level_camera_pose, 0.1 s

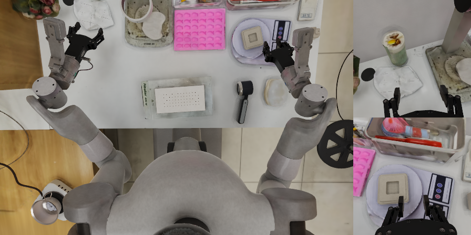R 295 759 114, -17 69 70, 97 -1 25, 35. L -324 703 156, 19 59 78, 97 1 -24, 71. Camera 863, -5 98 -19, 100 5 0
R574690279483569570597499525035 L419676289519559578597501476071

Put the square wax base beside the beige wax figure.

R568688280480569569596500527032
